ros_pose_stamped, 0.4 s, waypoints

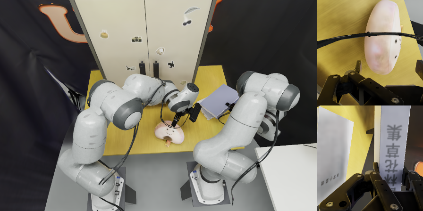R 427 -513 200, 80 52 -30, 19 26 95, 35. L 340 -145 208, -8 20 -98, -85 49 17, 88. Camera -154 -5 1313, 49 -3 -87, -7 -100 -1
right_pose: {position: {x: 0.4266, y: -0.5132, z: 0.1998}, orientation: {x: 0.342, y: 0.730, z: 0.504, w: 0.310}}
right_gripper: {position: 0.0352}
left_pose: {position: {x: 0.3398, y: -0.1446, z: 0.2085}, orientation: {x: -0.492, y: 0.864, z: 0.106, w: 0.012}}
left_gripper: {position: 0.0876}

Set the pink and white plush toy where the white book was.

right_pose: {position: {x: 0.4412, y: -0.5295, z: 0.1857}, orientation: {x: 0.396, y: 0.702, z: 0.502, w: 0.313}}
right_gripper: {position: 0.0000}
left_pose: {position: {x: 0.3400, y: -0.1428, z: 0.2091}, orientation: {x: -0.491, y: 0.865, z: 0.107, w: 0.013}}
